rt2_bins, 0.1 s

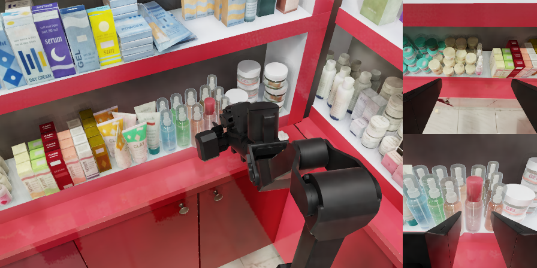R 421 -297 108, 94 3 -33, 3 -100 0, 34. L 349 238 272, 75 3 -66, 2 -100 -2, 86. Camera -125 -4 724, 63 -28 -73, -41 -91 -1

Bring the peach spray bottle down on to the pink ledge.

0 130 135 129 128 129 134 152 128 128 128 128 128 128 0
